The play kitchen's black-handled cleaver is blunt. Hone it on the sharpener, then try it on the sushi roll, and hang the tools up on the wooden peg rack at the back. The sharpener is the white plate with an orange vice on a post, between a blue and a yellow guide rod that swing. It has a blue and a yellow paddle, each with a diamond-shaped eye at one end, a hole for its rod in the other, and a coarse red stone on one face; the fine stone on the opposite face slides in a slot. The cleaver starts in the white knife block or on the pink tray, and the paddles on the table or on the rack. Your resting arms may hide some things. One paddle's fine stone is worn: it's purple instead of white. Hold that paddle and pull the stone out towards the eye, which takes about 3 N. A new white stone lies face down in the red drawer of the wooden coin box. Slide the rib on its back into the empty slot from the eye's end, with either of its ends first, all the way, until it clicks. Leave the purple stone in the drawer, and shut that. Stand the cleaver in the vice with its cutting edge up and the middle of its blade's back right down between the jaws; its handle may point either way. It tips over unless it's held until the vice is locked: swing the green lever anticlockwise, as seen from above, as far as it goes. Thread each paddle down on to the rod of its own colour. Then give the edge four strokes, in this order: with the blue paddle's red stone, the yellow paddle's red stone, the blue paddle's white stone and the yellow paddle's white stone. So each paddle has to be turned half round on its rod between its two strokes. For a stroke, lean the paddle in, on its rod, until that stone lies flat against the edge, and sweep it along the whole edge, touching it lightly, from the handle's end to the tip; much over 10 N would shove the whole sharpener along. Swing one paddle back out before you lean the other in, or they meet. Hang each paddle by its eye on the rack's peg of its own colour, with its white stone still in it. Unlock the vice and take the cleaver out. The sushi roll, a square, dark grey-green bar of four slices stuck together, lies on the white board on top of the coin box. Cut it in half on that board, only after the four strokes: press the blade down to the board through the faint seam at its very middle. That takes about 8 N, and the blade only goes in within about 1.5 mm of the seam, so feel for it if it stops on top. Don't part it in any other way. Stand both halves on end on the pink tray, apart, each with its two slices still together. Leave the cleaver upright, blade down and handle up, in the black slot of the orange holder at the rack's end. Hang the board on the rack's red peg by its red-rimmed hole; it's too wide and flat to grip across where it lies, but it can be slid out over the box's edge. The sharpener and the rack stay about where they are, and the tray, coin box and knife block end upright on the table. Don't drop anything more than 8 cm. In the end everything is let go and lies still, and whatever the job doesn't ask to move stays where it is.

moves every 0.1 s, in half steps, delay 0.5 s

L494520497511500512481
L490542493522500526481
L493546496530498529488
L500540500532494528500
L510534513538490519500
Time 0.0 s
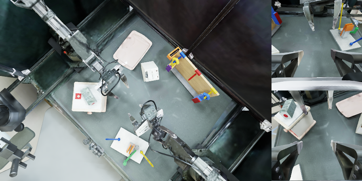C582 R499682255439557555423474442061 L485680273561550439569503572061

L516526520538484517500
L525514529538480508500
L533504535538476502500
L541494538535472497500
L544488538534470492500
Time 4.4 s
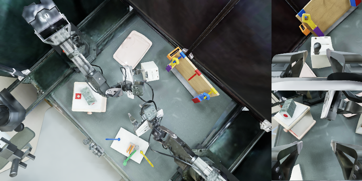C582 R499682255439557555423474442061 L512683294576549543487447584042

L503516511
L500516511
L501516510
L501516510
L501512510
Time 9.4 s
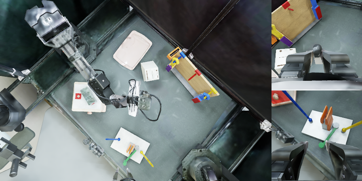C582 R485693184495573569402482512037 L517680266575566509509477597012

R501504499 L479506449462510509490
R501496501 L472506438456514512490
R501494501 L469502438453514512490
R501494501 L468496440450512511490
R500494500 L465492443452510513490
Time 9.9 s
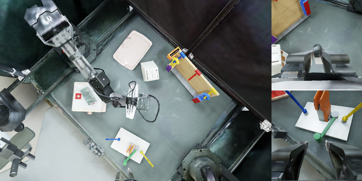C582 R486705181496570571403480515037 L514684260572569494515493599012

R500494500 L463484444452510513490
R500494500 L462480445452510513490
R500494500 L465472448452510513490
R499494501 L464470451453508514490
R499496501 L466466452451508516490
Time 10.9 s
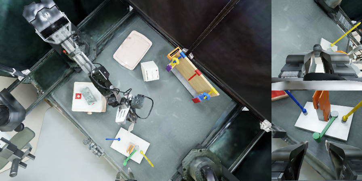C582 R486706181496569572403479515037 L499689238551562441522557579012

L488472459453504514490
L494476459453502514490
L508484456452500513490
L521490455450498511490
L531498457455494507490
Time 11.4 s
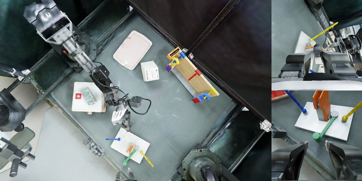C582 R486706181496569572403479515037 L492683229541544420516583554012

L536500466459492503490
L535498473466492499490
L526492481475494497490
L519492488483496494490
L513496490490496493490
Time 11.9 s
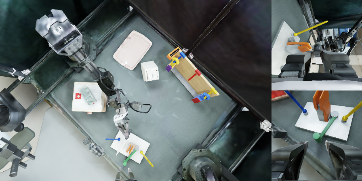C582 R486706181496569572403479515037 L491683221535521409505597524012

L510496493492498494490
L510494493493498493490
L507494493493498493490
L509496495493498493490
L507492493494498494490
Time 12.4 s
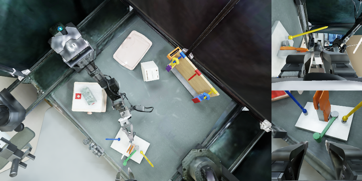C582 R486706181496569572403479515037 L496687217538506408500600507012

L507488493494498494490
L507480493494498494490
L504480493496500493490
L504478493496500493490
L504478493496500493490
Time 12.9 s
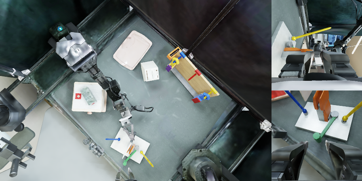C582 R486706181496569572403479515037 L496691217539504408500600505012

L504482496496500493490
L501488499
L501492499
L501496499
hold
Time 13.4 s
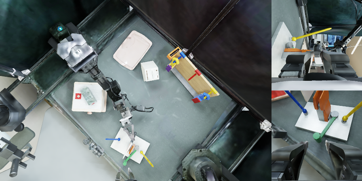C582 R486706181496569572403479515037 L497690217539503408501600504012

hold
hold
L506500500500496503490
L511502500501494504490
L513502499503494506490
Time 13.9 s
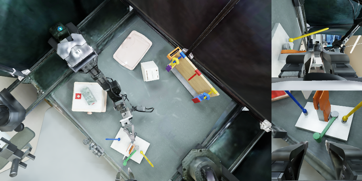C582 R486705181496569572403479515037 L497689216539501408503600503012

L507502499
hold
L499496499
L499496499
L499496499
L500494500
L500494500
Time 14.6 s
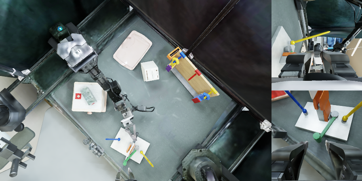C582 R486705181496569572403479515037 L499690217542503409501600504012

L499496499
L499494499
L499494499
hold
hold
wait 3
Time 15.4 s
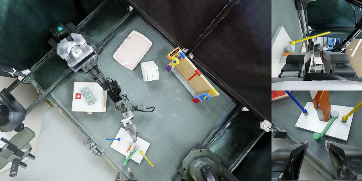C582 R486705181496570572403479515037 L500690217543504410500600504012

L496502498
hold
hold
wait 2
L499508501
L499514501
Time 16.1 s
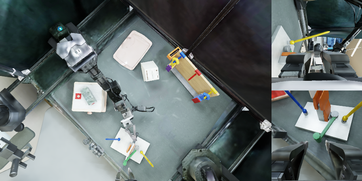C582 R486705181496569572403479515037 L499689216542503410500600504012

L500516500
L497526500
L497532500
L497534500
L500534500
L500534500
L500532500
L500530500
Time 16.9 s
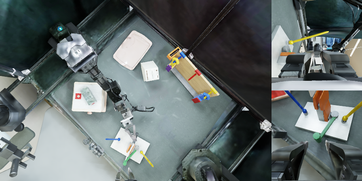C582 R486705181496569572403479515037 L499689216543502410501600502012

L500532500
L500530500
L501528499
L500528500
L500528500
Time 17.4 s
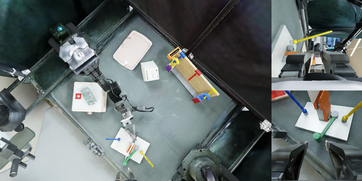C582 R486705181496569572403479515037 L499692216542502409501600503012

L500528500
L500526500
L500528500
L500526500
L500528500
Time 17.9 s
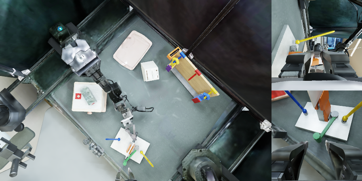C582 R486705181496569572403479515037 L499695216542502409501600503012

L500524500
L499522501
L499518501
L499518501
L499520501
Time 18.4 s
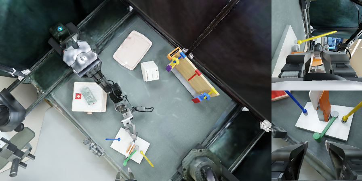C582 R486705181496569572403479515037 L499697216542502409501600503012

L499520501
L500514500
L499514501
L499512501
L499512501
L499514501
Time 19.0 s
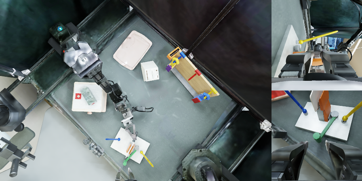C582 R486705181496569572403479515037 L499698216542502409501600502012

L500500500500500500490
hold
L501498501
L499496501
L499496501
L499494501
L497492503
L498490504
L498490504
L498490504
L498488504
R503512511 L498488504
R506526524 L498488504
R508538537 L500490503
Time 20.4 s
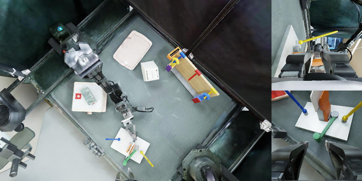C582 R486705181496569572403479515037 L499698216543501410501600502012

R507544543 L501490501
R506534530 L501490501
R508526517 L503492500
R530518491503492486487 L500494500
R550518474503482475487 L501494499
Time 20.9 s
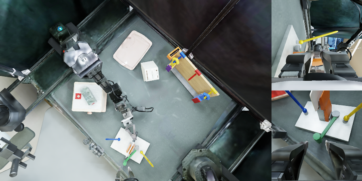C582 R486707183494570571404478514037 L499698216543502410501600503012

R566514465504474469493 L500494500
R574508465502472468500 L501496501
R580506479502476470500
R578506492502478473500 L499498501
R557506499501486480500
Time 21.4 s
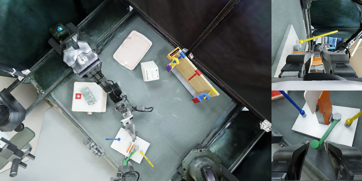C582 R487711187494570572403480512028 L499698217543503410501600503012

R548506504502488482500
R545506507502486482500
R546508508502486482500
R542508510502490484500
R535510511502494487500
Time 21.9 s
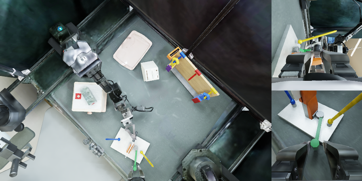C582 R501711182494569572400499493025 L499697217543502410501600503012

R532508511502496487500
R531510512502496487500
R531510515503496486500
R532510516503496486500
R532510516503496486500
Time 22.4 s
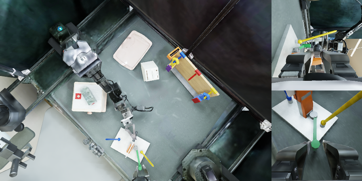C582 R506710182492570571402507482025 L499697217543502410501600503012

R527510513502498490500
R520510512502502493500
R517510509503502494500
R517510509503504494500
R515510510503502494500
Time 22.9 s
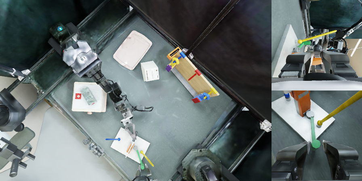C582 R509710183492570571403512477025 L499697217543502410501600503012

R515510510503502494500
R514508509503504494500
R510508504
R507506504
R506504503
R504502504
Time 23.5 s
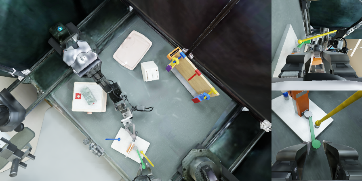C582 R511711184492570571404514476025 L499697217543502410501600503012

R503502503
R499502501500500500509 L500502500500500500519
R497502500500500500509 L500502500500500500519
R496488487500500500506 L500500500500500500515
R495474469
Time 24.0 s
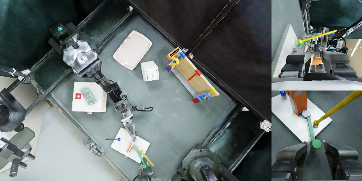C582 R512711185494569572404516476025 L499697217543502410501600503012

R495464457 L488492522500500503500
R494456448 L476484547
R490466457496496504500 L470460547501502516513
R487478471497494506500 L474442539502502526513
R483486483497496506500 L481436529505502528507
R483488483497494506500 L485440534508498528500
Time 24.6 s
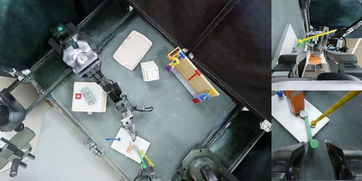C582 R513710184497568573404518479034 L498696217542502409501600502029

R485488484497494506500 L485444539512494530500
R485490484497494506500 L486444541512494530500
R488492487498496504500 L489448549513488531500
R490494493 L490452556516482532500
R494496497 L496470548515484524500
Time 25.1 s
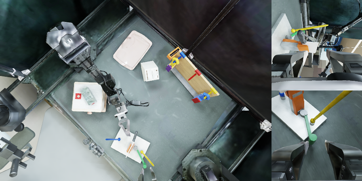C582 R514706180498568573404519480034 L490683224538509408485599503041

L502484545518480522500
L506490547522474526500
L503494544526470528500
L502500537528470529500
L495506521530476529500
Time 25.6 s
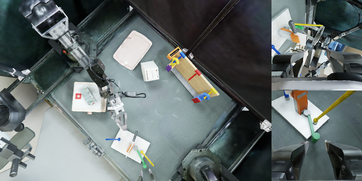C582 R512705178495569572404517478034 L487669232541523412465593508041

L491512514532478531500
L474520502532484533500
L463526496533488535500
L451530489533492535500
L444536487534494536500
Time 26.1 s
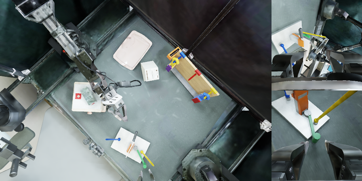C582 R512705178495569572404516478034 L487666243552548429445582515041

L433544484536492538500
L427544484537490536500
L424546484537488531500
L424548484539486526500
L449538487529490516500
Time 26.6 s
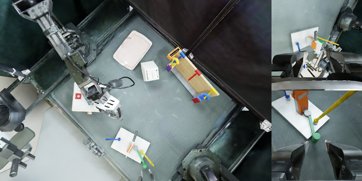C582 R512705178495569572404516478034 L480668243544571445428565526041

L452542490532486511500
L449546490535478508500
L442556494541474508500
L441558498542474507500
L452560510545474507500
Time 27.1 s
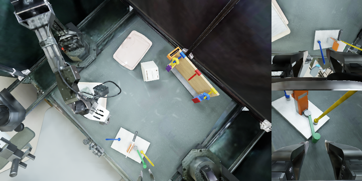C582 R512705178495569572404516478034 L464675240529590467414539533041

L456560514545474507500
L461560520544474508500
L464558523542474510500
L475542518531482506500
L481538518527484508500
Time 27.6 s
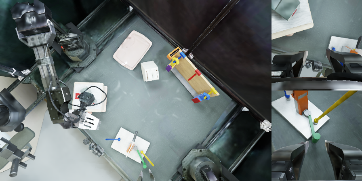C582 R512705178495569572404516478034 L452683239525597494407526526041

L481536518527484508500
L481538521528484509500
L487530515521490508500
L490524512520490506500
L491522511517490506500
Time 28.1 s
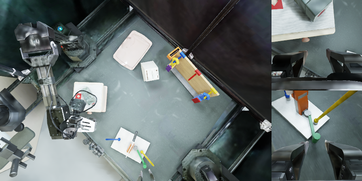C582 R512705178495569572404516478034 L444693242518595524402514516041

L491522514518490505500
L493522513517490506500
L493524513517490506500
L494522511517490506500
L497520511515490505500
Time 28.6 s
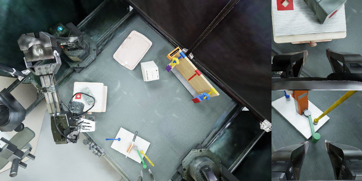C582 R512705178495569572404516478034 L441697245511593536401508512041

L503514509510492502500
L506510506507494499500
L506508506506494500500
L506508506506494500500
L507508504506494500500
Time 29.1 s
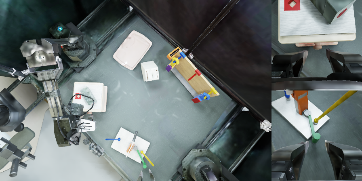C582 R512705178495569572404516478034 L438700247506589544400502508041

L507508504506496500500
L504504502
hold
hold
hold
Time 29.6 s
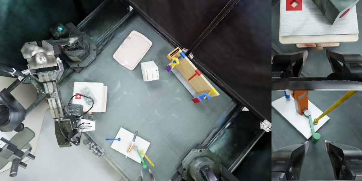C582 R512705178495569572404516478034 L438701247505588546400502507041

hold
L503510506
L504518510
L504524516
L502520514
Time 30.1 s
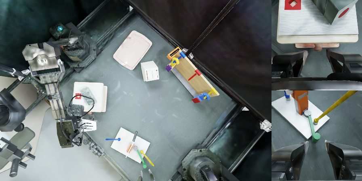C582 R512705178495569572404516478034 L439702248504588548400502506041

L501516513
L500516514
L501518516
L501518516
L500516514
L500510511
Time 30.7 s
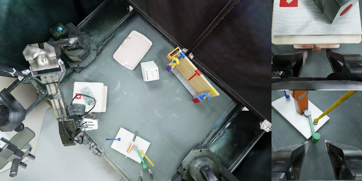C582 R512705178495569572404516478034 L439705248504588547400502505041

L500504508
L500502508
L500502508
L500502506
L500500506
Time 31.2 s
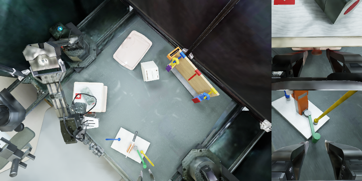C582 R512705178495569572404516478034 L439708250504588548400501505041

hold
hold
L500498500499500499460
L499498499499500499460
L499498499499500499472
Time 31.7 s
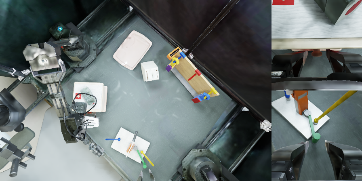C582 R512705178495569572404516478034 L439708251504588548400501505041

L499496499499500499479
L499496499500500500479
L499498499500500500479
hold
hold
